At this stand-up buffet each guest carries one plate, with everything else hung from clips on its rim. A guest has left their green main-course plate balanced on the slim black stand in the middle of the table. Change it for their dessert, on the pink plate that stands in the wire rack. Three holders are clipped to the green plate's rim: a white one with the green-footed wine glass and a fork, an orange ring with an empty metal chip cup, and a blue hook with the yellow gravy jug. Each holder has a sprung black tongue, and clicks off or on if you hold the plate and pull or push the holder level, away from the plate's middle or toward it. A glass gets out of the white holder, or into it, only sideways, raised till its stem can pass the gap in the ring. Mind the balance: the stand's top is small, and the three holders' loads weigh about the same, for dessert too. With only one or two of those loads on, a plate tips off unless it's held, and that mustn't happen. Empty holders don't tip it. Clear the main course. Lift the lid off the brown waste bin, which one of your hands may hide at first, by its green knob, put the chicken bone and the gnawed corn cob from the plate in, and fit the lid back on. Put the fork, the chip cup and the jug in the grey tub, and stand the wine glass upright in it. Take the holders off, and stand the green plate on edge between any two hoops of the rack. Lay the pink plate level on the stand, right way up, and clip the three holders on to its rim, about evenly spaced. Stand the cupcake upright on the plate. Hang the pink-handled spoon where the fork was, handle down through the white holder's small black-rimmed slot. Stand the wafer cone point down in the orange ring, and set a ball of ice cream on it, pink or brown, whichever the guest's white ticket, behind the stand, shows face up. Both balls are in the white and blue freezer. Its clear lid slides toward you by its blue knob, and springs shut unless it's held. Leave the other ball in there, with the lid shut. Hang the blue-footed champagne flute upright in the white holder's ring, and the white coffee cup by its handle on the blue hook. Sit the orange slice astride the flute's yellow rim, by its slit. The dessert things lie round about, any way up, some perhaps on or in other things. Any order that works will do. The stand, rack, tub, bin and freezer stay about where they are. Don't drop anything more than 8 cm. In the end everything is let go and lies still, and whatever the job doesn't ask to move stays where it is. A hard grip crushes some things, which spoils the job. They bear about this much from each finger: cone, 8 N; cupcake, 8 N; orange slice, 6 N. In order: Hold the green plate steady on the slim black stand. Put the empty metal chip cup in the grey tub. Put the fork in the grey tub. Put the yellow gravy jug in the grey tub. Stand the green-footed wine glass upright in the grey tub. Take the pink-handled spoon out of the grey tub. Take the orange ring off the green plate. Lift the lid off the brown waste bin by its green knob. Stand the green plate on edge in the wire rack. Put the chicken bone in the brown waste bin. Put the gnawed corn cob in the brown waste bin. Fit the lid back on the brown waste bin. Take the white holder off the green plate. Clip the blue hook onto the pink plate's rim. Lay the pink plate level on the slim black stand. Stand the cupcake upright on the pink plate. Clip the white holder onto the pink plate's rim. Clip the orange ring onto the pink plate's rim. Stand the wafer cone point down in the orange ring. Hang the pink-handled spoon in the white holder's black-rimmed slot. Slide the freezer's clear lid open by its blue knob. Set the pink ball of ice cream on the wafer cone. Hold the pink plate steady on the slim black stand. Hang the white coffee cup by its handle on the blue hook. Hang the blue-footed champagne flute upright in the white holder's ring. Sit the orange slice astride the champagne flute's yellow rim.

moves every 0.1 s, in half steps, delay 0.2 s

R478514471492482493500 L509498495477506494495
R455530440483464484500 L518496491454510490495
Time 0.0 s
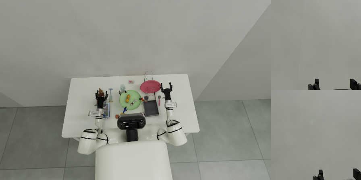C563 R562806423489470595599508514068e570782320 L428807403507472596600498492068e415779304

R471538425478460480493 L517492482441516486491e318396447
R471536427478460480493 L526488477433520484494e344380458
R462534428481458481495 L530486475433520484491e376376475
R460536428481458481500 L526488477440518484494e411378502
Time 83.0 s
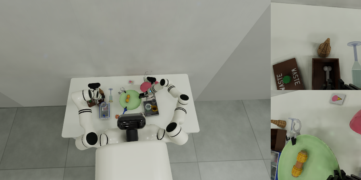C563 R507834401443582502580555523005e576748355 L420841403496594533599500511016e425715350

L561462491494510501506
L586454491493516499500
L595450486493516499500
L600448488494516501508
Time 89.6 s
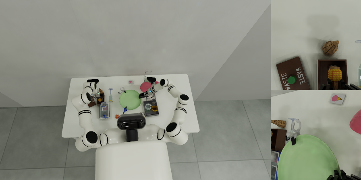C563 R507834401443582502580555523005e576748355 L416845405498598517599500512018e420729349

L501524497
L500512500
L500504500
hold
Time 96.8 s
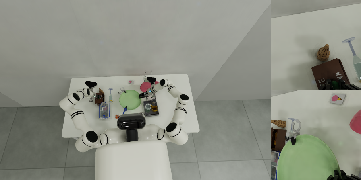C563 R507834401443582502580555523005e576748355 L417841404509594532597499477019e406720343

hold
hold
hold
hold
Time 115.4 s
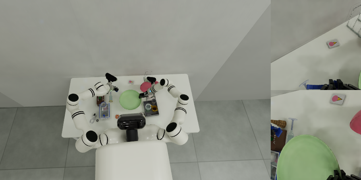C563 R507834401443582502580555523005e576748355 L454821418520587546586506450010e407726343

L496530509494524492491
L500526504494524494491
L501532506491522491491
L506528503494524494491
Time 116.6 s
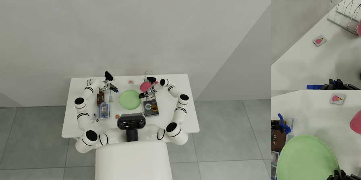C563 R507834401443582502580555523005e576747355 L455829421537587533566500425010e414740344

hold
R501482502
R499464503
R501458511505498497496
R503464514509496495496
R512448536521488489496
R518426556532484483496
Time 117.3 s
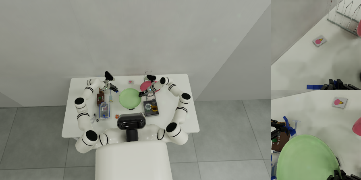C563 R506826403444583503581553525005e578742356 L455829421537587533566500425010e414740344

R517410570537482480496
R522412572538480478496
R521414575541480478496
R524418575542480480495
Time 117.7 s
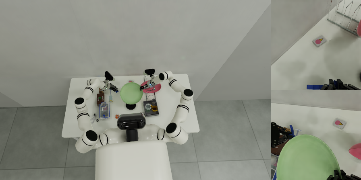C563 R509810415454587517582534546005e579731358 L455829421537587533566500425010e414740344

R524422580543480479496
R527424585544480481496
R527426585547478482496
R529428589548480484496
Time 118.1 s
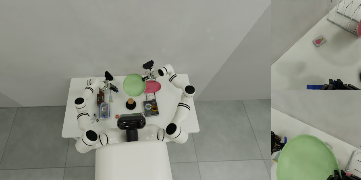C563 R514793431462585538576505565005e579722358 L455829421537587533566500425010e414740344

R531436588550478483496
R533442589549480481496
R540468580548480479496
R542486575549478476496
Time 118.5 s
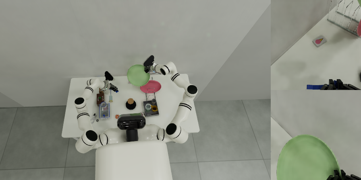C563 R520780450465572560563470572005e582720357 L455829421537587533566500425010e414740344

R550518560547480473496
R547532554547480473496
R547552545546480471496
R549560542545482474496
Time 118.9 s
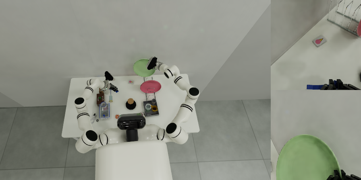C563 R529779464465553578542435563005e585726355 L455829421537587533566500425010e414740344

R525546518525488482496
R504512503
R489492501
hold
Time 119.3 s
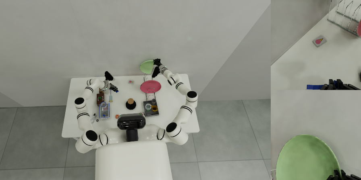C563 R536787470465541584528419551005e586734354 L455829421537587533566500425010e414740344

hold
hold
hold
hold
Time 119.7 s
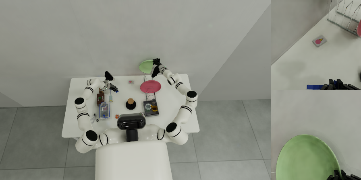C563 R536787469464541584528419551005e585734354 L455829421537587533566500425010e414740344

R500512500
R498526501503498501496
R495544496
R494550492
R495548491
R498550492
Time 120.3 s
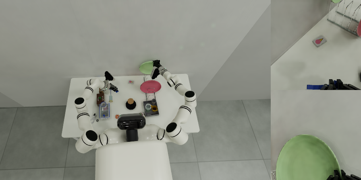C563 R536794469464539584528418550005e583737355 L455829421537587533566500425010e414740344

R497554495
R495560496
R492562498
R490560498
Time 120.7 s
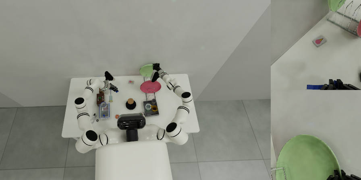C563 R537805468464540584528418551005e579742355 L455829421537587533566500425010e414740344

R486542496
R484528495
R493514499
R496506497
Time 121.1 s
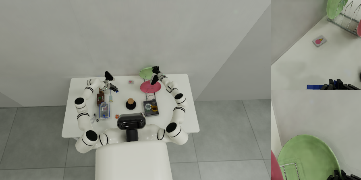C563 R536813468464540584528418551005e572748356 L455829421537587533566500425010e414740344

R495502498
hold
hold
hold
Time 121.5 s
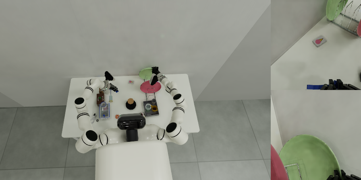C563 R536814468464540584528418550005e571749356 L455829421537587533566500425010e414740344

hold
hold
R499500498500500500514
R500500500500500500512
R505500502500502500509
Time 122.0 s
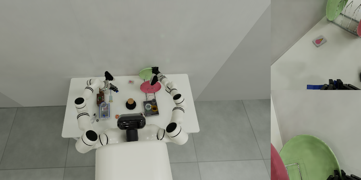C563 R535814468463540584527418551007e571749356 L455829421537587533566500425010e414740344

hold
hold
hold
hold
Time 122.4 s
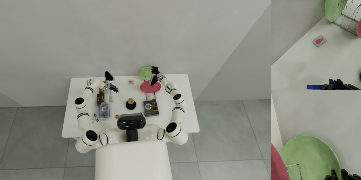C563 R535814468464540584527418550016e572749356 L455829421537587533566500425010e414740344

R510490481
R518482461
R532478458497506506505
R532480458496510509505
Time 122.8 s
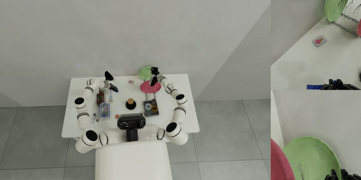C563 R535812464463539584526417550016e578750352 L455829421537587533566500425010e414740344

R516492467493514522500
R508506480491516518500
R492502484491520516500e496436536
R494476492490534532500e489436540
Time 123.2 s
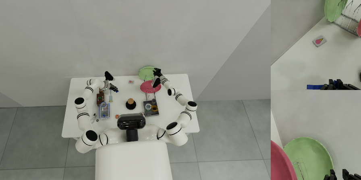C563 R538811457464539585536422551020e588751346 L455829421537587533566500425010e414740344

R498470492489544544500
R485478481488542545500
R475484470488538545500
R464492453490536546500
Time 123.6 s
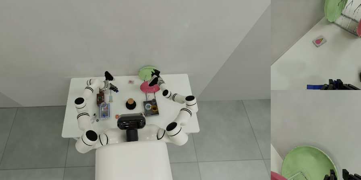C563 R536806454478538590569440542020e586745350 L455829421537587533566500425010e414740344

R458492443490536546500
R453502428489534547500
R452502422490534549500
R448506414490534549500
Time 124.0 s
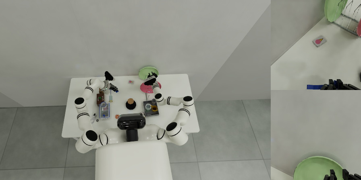C563 R529803444489538592593471523020e582750350 L455829421537587533566500425010e414740344

R446506415491534548500
R448508423491534548500
R452512430491534548500
R457514441490536546500
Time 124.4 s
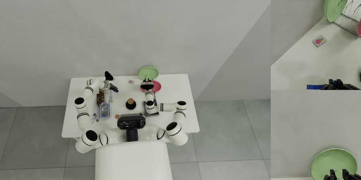C563 R520804428499541591600507497020e572763347 L455829421537587533566500425010e414740344

R461516448489536547500
R467516459489536544500
R470518464488538542500e434512492
R472520468489538544500e440502498
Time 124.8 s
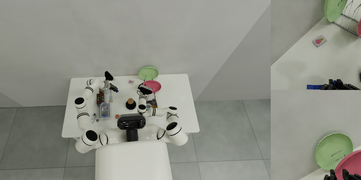C563 R513807418509549587587539469020e558772342 L455829421537587533566500425010e414740344

R473518471490536541500
R486512482493520522500
R489504492498504505500
hold
